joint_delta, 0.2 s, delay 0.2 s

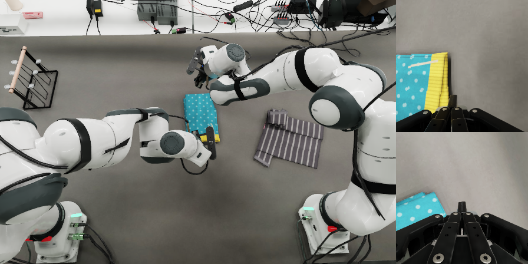R joints 24 43 15 -99 -10 168 -27, 610 -27 94, 30 37 -88, 91 -39 15, 1. L joints -78 25 16 -129 25 174 -3, 278 -35 75, 29 -26 -92, -96 -9 -28, 0. Camera -66 -7 1043, 39 -2 -92, -3 -100 1

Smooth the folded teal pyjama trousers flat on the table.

R486541516543506492484499 L508529486530485485500499
